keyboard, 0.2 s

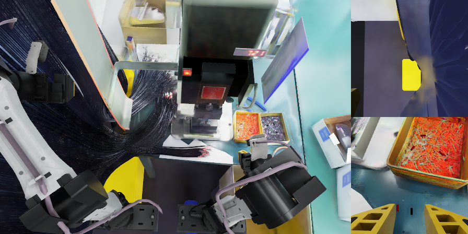R 254 852 243, -13 69 71, 98 1 18, 27. L -314 513 308, 2 88 47, 100 0 -5, 94. Camera 898, 0 91 41, 100 0 0

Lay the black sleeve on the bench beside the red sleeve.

R> d1 r12 s13 k7 e1 l1 z18
